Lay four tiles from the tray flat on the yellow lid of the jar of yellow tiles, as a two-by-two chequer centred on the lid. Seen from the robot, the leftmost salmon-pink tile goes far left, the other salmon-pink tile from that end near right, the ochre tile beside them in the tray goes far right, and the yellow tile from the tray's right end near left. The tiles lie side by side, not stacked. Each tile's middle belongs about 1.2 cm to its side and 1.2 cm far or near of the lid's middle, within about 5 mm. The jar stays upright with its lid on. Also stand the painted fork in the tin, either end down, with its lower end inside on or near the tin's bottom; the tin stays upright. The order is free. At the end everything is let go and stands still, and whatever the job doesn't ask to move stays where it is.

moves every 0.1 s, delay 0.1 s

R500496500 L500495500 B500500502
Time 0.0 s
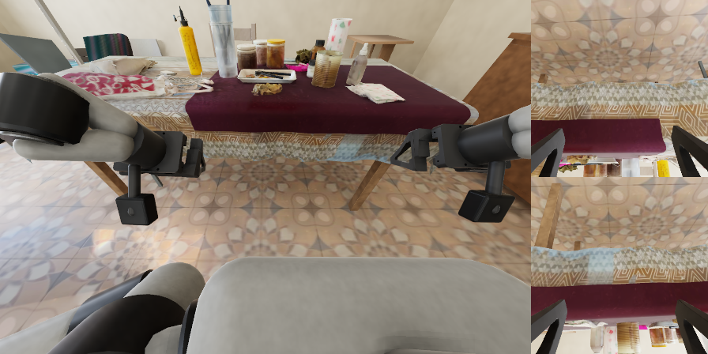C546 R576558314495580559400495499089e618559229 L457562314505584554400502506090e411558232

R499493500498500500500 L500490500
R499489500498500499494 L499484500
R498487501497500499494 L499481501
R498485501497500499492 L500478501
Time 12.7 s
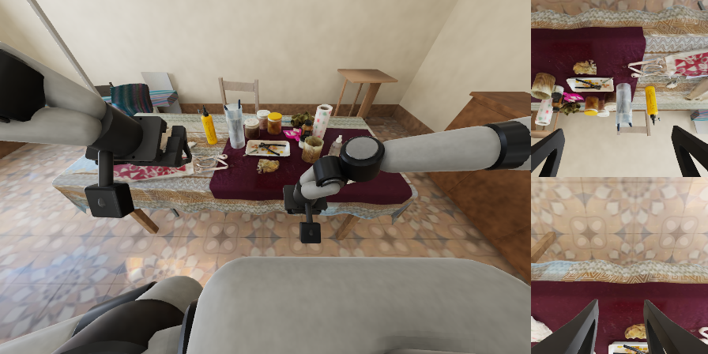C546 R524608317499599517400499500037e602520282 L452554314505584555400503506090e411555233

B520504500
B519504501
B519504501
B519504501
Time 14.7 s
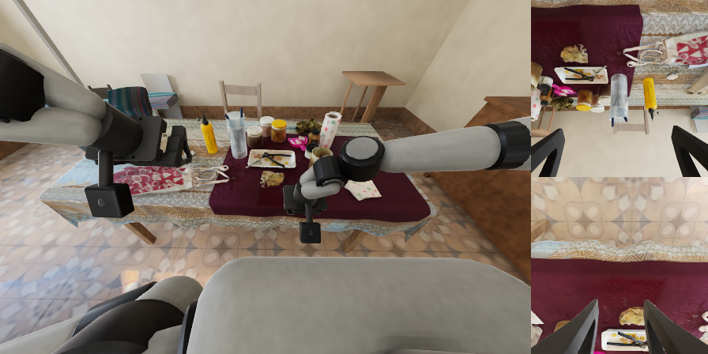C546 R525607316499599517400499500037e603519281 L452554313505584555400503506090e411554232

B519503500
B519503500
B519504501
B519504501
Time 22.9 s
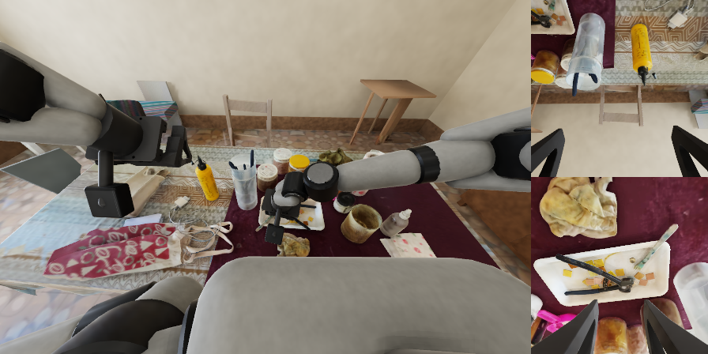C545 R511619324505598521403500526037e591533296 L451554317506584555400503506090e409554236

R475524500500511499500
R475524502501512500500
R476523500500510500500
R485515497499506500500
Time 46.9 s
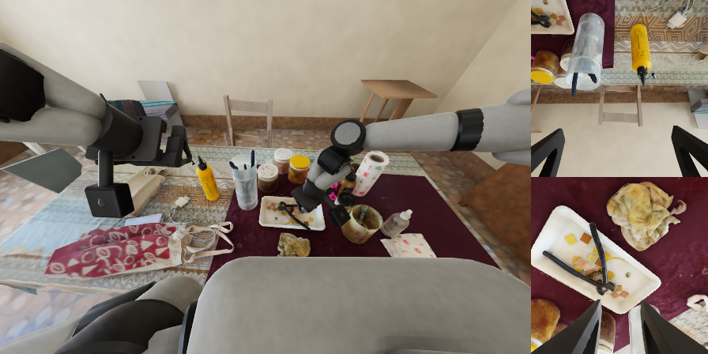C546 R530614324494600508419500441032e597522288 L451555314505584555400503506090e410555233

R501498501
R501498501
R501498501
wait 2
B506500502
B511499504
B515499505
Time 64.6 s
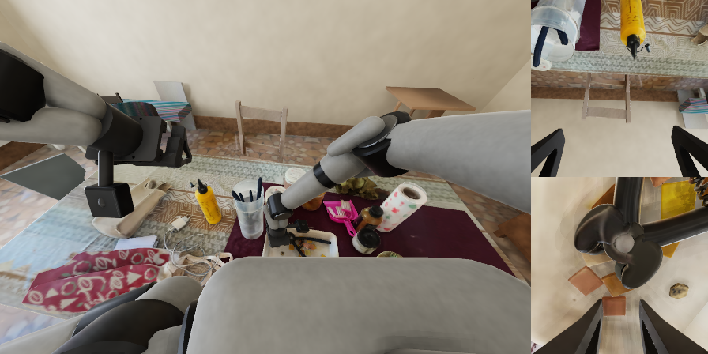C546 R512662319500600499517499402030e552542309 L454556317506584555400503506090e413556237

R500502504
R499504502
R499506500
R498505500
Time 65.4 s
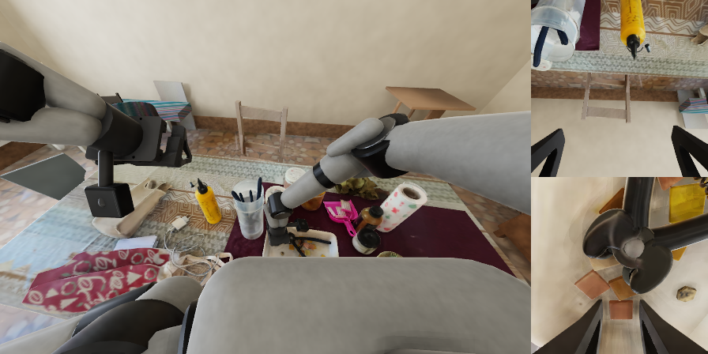C546 R513663320501600499516499401030e552542309 L454556317506584555400503506090e413556237

R498503500
R499504500
R499504500
R498503500
R499503500
R498504500
R498504500
R498503500
R499503500
R499502500501500501495
R499501500501500501495
R498501499501500501492
R498501500501500501492
R498501499501500501492
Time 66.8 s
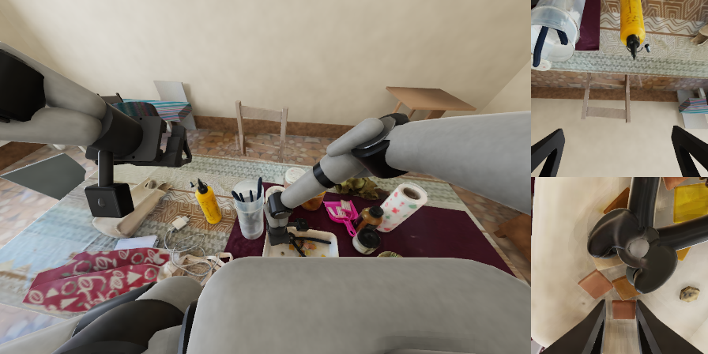C546 R513663321500600500516500401023e552542309 L454556317506584555400503506090e413556237

R499501498500500500493
R499491497500500500495
R500481498
R503469503500502500500
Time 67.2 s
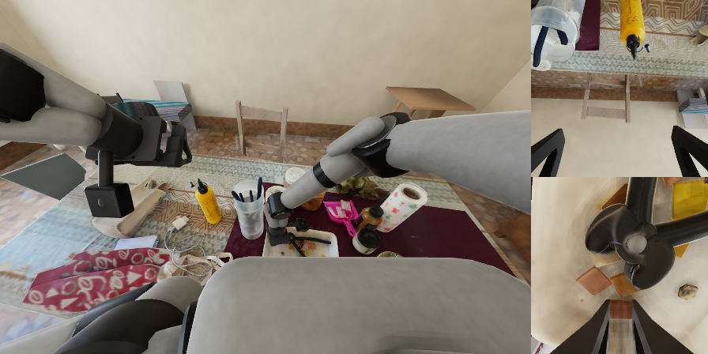C546 R512662319500600499517499402018e552541309 L454556317506584555400503506090e413556237

R508462516502506500500
R514465521502513499506
R515472519501519498500
R515473520501521499500
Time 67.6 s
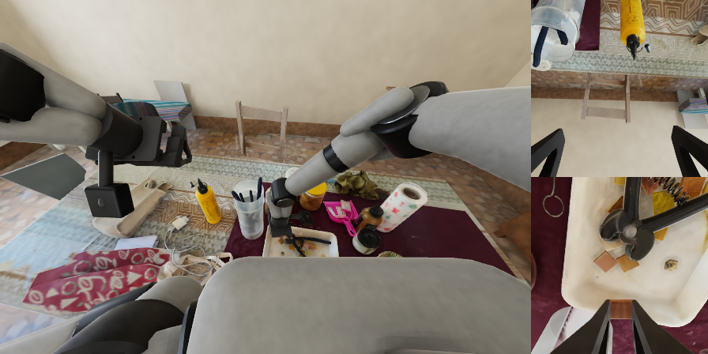C546 R514649323499600499506499400018e556530308 L454556317506584555400503506090e413556237

R516470520501521499500
R518467524502521499500
R518467524502520499500e522483494
R517470522501520499500e521486494
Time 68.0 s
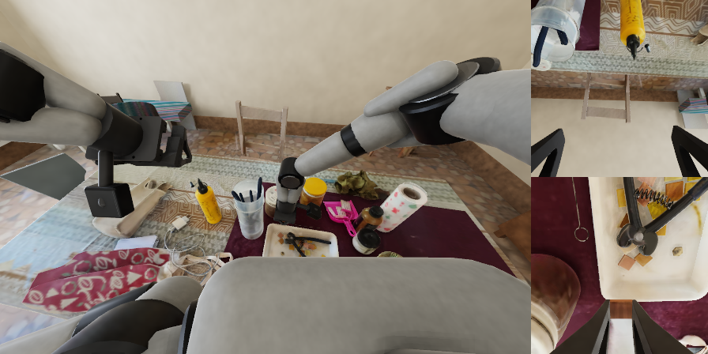C546 R519639329500600500477499403018e562524307 L454556317506584555400503506090e413556237

R518472522500521500500
R519475523501521499500
R520476526502521499500
R519480526502521499500
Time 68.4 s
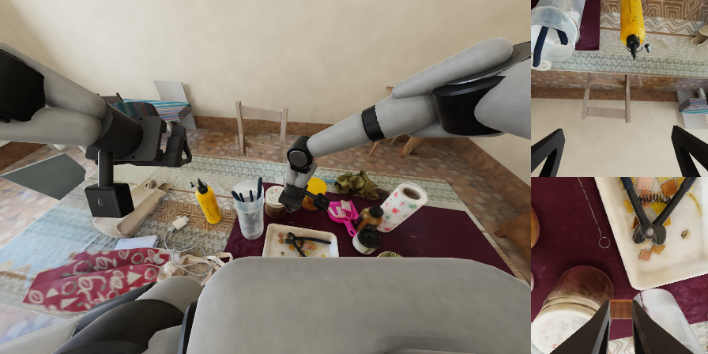C546 R525629336499600499451498413018e569520305 L454556317506584555400503506090e413556237

R519484524501521499500
R519487524500521499500
R518488524500521500500
R518491524501521500500
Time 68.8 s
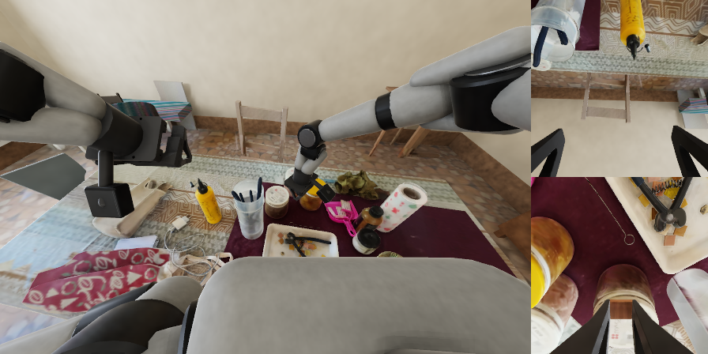C546 R532624345499600499428499431018e572518304 L454556317506584555400503506090e413556237

R519494522500520499500
R519497521500520499500
R518498522500521500500
R517498522500521500500
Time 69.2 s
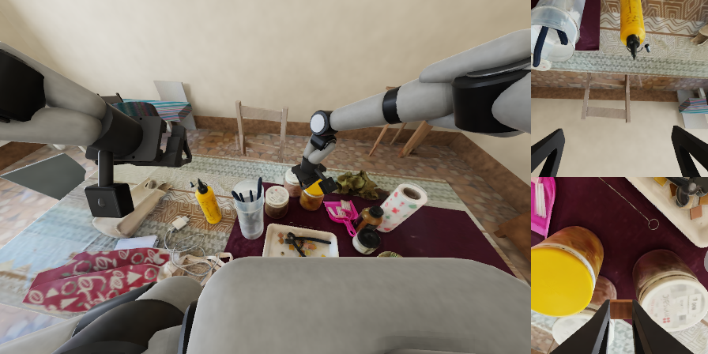C546 R539622355500600500411500455018e573519304 L454556317506584555400503506090e413556237

R518498523500520500500
R517499521499520500500
R514499519499518500500
R507500511499511500500
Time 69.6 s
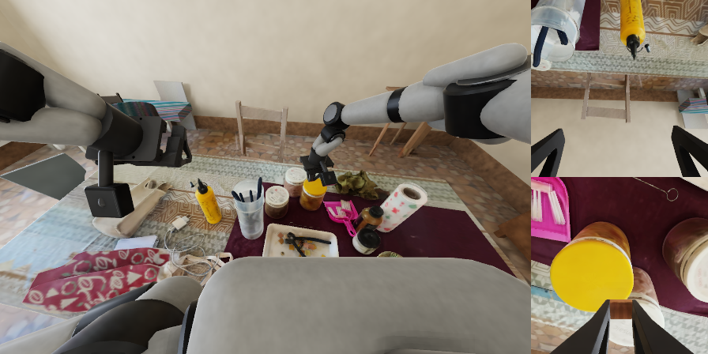C546 R547621364500600501401500483018e573522305 L454556317506584555400503506090e413556237

R503499507500512500500
R503499508500517501500
R505503509500512500500
R507507507500504500500
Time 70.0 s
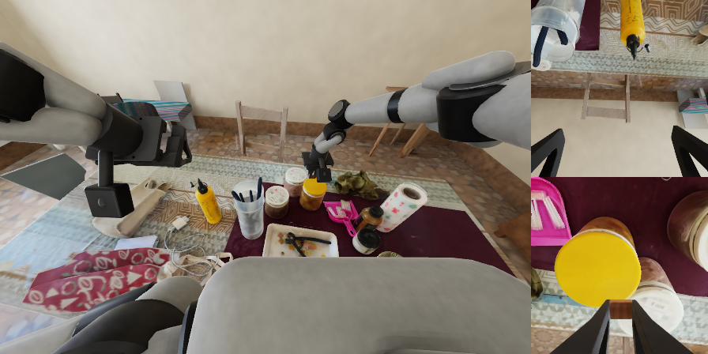C546 R549622367499600500400499502018e572524306 L454556317506584555400503506090e413556237

R504508504
R497505502
R497503503
R500503503
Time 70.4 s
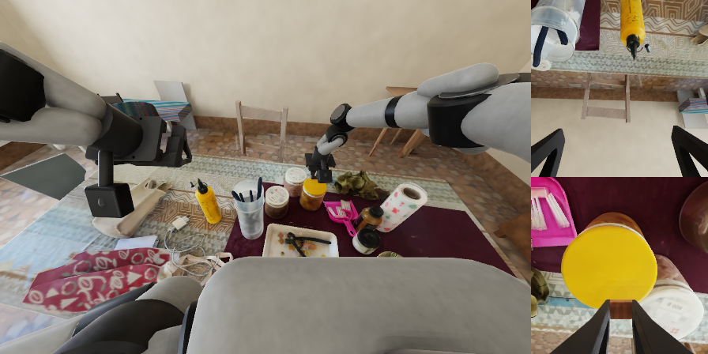C546 R551625369500600500400500504018e572527307 L454556317506584555400503506090e413556237

R500504502
R499504502
R498502502
R497499500
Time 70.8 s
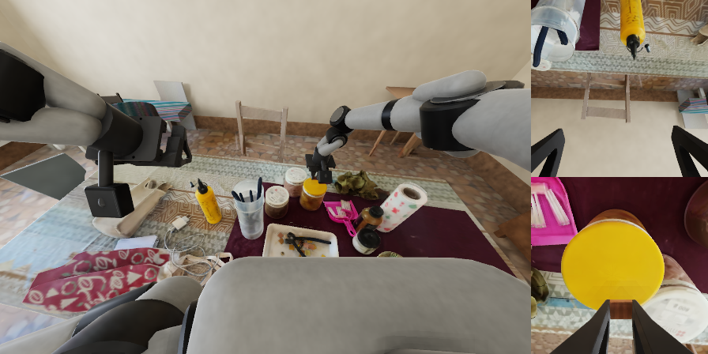C546 R552627370500600500400500504018e571529307 L454556317506584555400503506090e413556237

R497498500
R498497500
R498497500
R499497501
R499498500
R498498500
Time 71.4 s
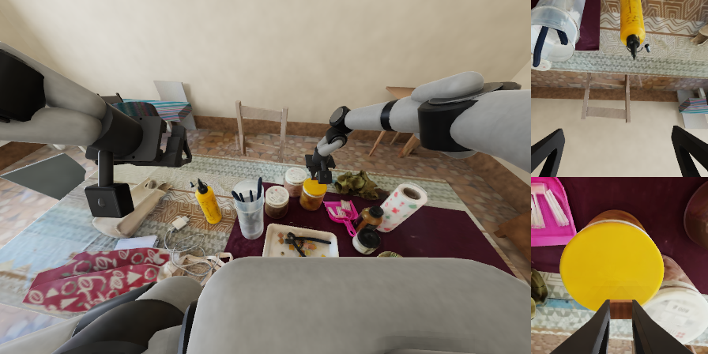C546 R552627370500600500400500504018e570530307 L454556317506584555400503506090e413556237

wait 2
R500503500
R499506499
R498507498
R498509498
R498509498
R498508498
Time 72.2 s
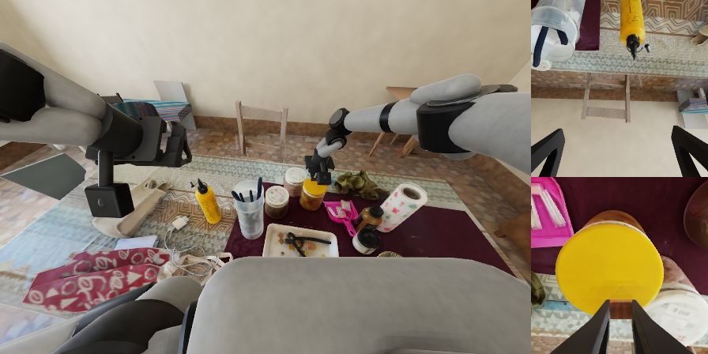C546 R552629370499600500400499504018e571530308 L454556317506584555400503506090e413556237

R499507498
R499504499
R499502499
hold
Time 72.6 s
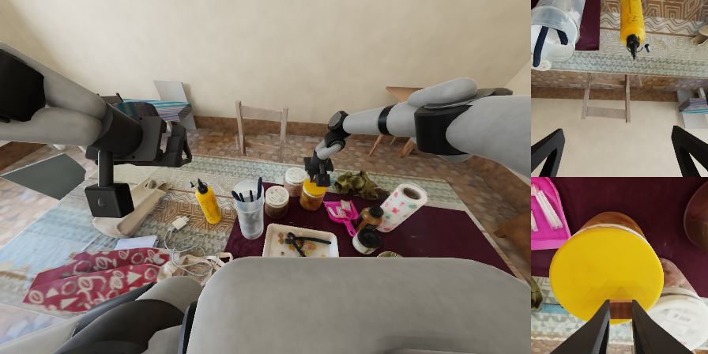C546 R551630370499600500400499505018e570531308 L454556317506584555400503506090e413556237

hold
hold
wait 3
R500501500500500499518
R500501500500500499518
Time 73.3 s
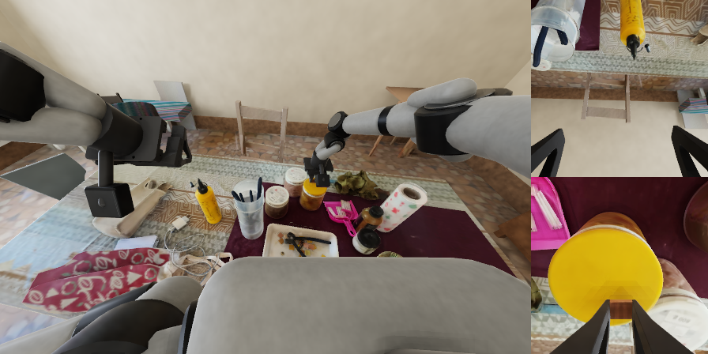C546 R551631370499600500400499504020e570531308 L454556317506584555400503506090e413556237

R500500500500500500512
hold
hold
hold
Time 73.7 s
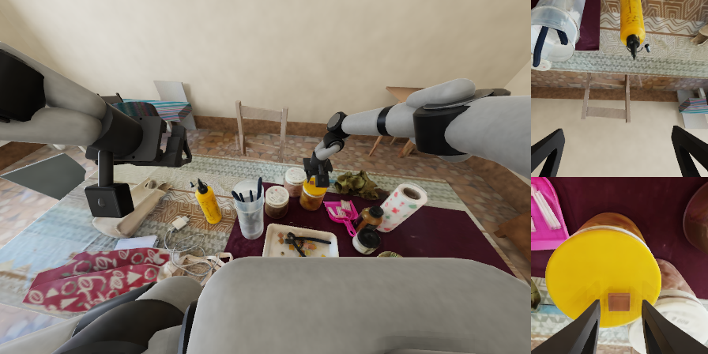C546 R551631370499600500400499504034e570531308 L454556317506584555400503506090e413556237

R500492500
R500485499
R495484492500505500500
R493485488501509499500
R488492478500513499500
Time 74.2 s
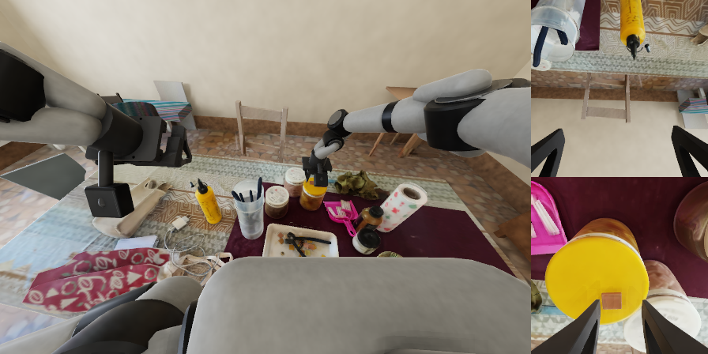C546 R548628367499600500400499508034e573528306 L454556317506584555400503506090e413556237

R484494474500516500500
R489495481501511500500
R490495482501511500500
R487496479501516499500
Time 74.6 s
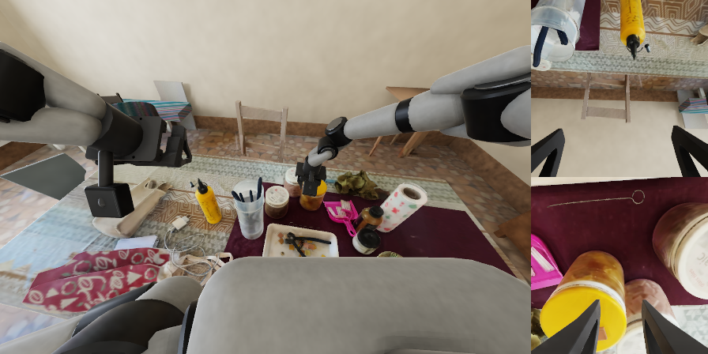C546 R541627357499600500403499525034e578521302 L454556317506584555400503506090e413556237

R488497480500511500500
R487498480500511500500
R485500478501515500500
R488500480500510500500
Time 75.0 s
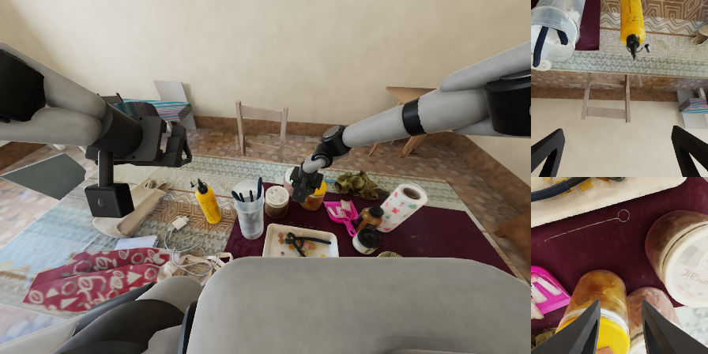C546 R536628349499600501410499544034e580517300 L454556317506584555400503506090e413556237

R487503480500509500500
R486505481501513499500
R483507474499510500500
R481510476500509501500
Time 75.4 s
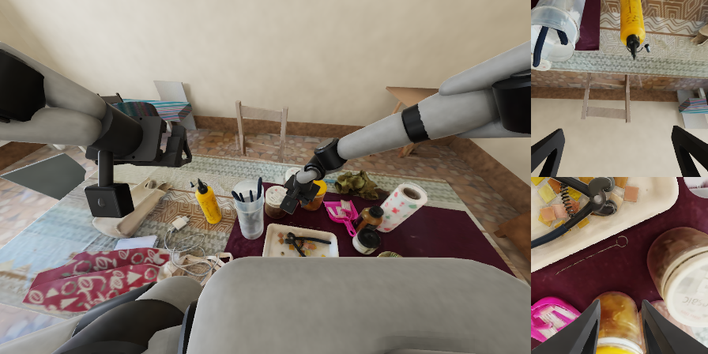C546 R531630340500600500418500558034e580517299 L454556317506584555400503506090e413556237

R481514476500511501500
R479517470499511501500
R478519469499510501500
R479520471499511501500
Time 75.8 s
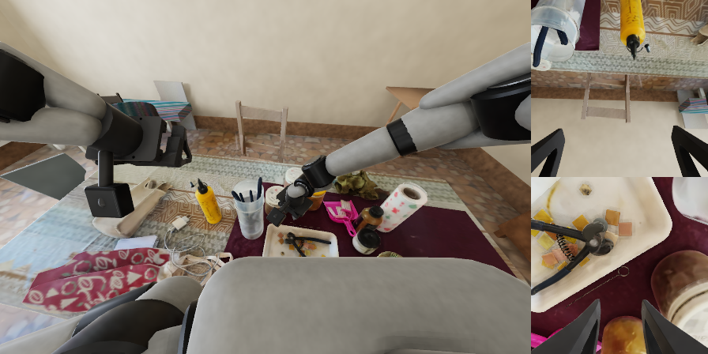C546 R524635331500600501429499570034e578521302 L454556317506584555400503506090e413556237

R481519473499510501500
R483520478499508501500
R486520483500505501500e496528506
R489518487499504501500e498525505
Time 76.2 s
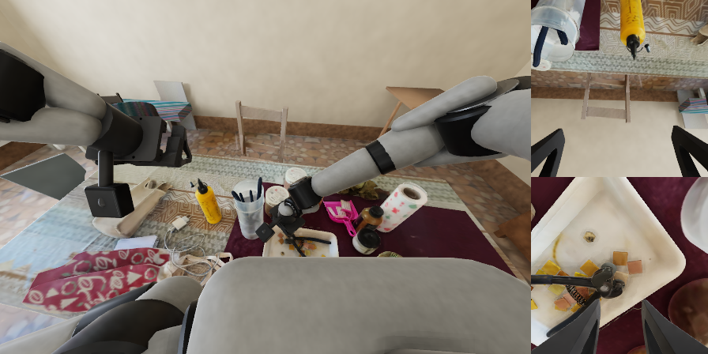C546 R519643322501600500438500579034e575529305 L454556317506584555400503506090e413556237

R492515494
R495513500
R497511504
R498509502
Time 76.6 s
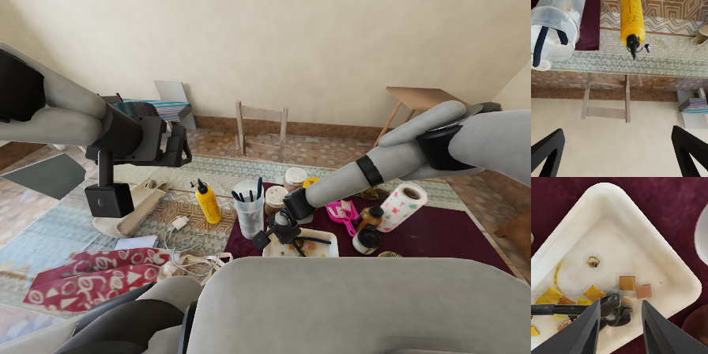C546 R517650318500600499441501581034e574537306 L454556317506584555400503506090e413556237

R497507501
R497506502
R498507501
R498507501
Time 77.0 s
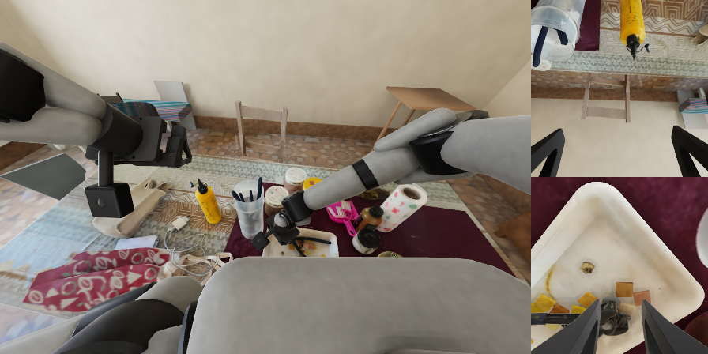C546 R516653318500600499442501581034e574540307 L454556317506584555400503506090e413556237

R498507500
R498504501
R499501501
R499500502
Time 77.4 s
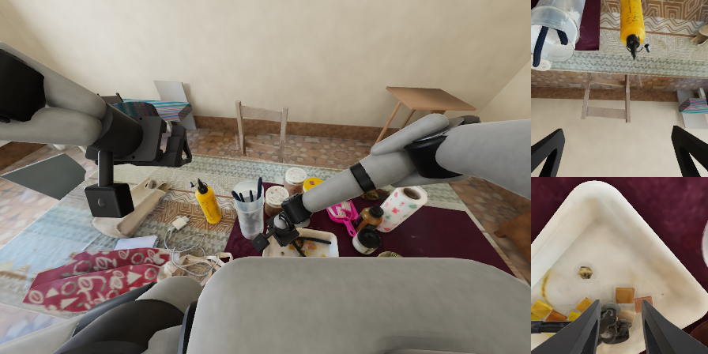C546 R516655318500600499442501581034e573542307 L454556317506584555400503506090e413556237

R499500502
R499500502
hold
hold
hold
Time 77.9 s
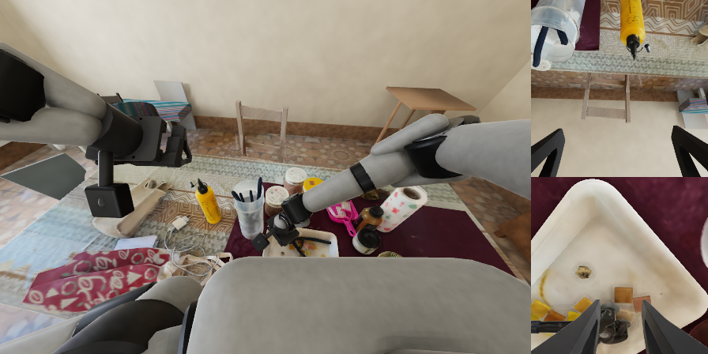C546 R516655318499600499442500581034e573542307 L454556317506584555400503506090e413556237

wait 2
R500506501
R500511501
R500513500
R499510499500501500500
R498507500
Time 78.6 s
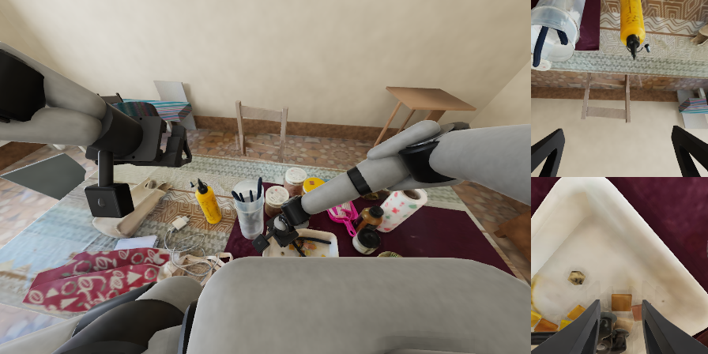C546 R516659319499600500442500581034e572545307 L454556317506584555400503506090e413556237

R499506500
R500505501
R500505500
R500506499
